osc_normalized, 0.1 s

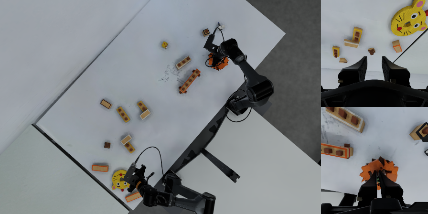R 275 -398 86, 1 2 -100, 26 -97 -1, 6. L 213 368 167, 55 11 -83, -19 98 0, 31. Camera 284 52 1340, 3 -3 -100, -75 -66 0

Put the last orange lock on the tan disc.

[0.000, 0.000, -0.004, 0.001, -0.004, 0.007, 1.00, 0.000, 0.000, 0.000, 0.000, 0.000, 0.000, 0.35]
